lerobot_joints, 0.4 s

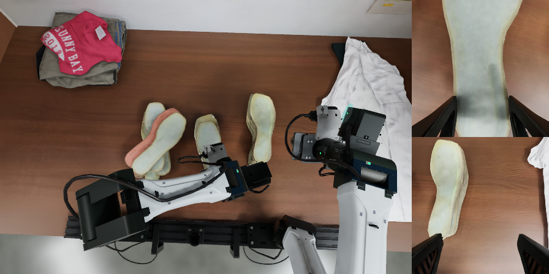R joints -16 59 54 -57 -10 -14, 243 -285 197, 48 4 -87, 3 -100 -3, 80. L joints -70 111 73 -54 -18 -87, 168 -53 64, 29 11 -95, 29 -96 -2, 55. Camera 43 -25 810, 31 1 -95, 4 -100 0
{"right_j1.pos": -15.8, "right_j2.pos": 58.5, "right_j3.pos": 53.5, "right_j4.pos": -57.2, "right_j5.pos": -9.7, "right_j6.pos": -14.0, "right_grip.pos": 84, "left_j1.pos": -70.0, "left_j2.pos": 110.9, "left_j3.pos": 73.4, "left_j4.pos": -53.9, "left_j5.pos": -18.4, "left_j6.pos": -86.5, "left_grip.pos": 58}

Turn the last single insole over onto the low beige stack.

{"right_j1.pos": -16.5, "right_j2.pos": 59.7, "right_j3.pos": 53.1, "right_j4.pos": -57.4, "right_j5.pos": -8.0, "right_j6.pos": -15.1, "right_grip.pos": 84, "left_j1.pos": -70.2, "left_j2.pos": 114.7, "left_j3.pos": 72.1, "left_j4.pos": -49.4, "left_j5.pos": -24.7, "left_j6.pos": -88.4, "left_grip.pos": 52}
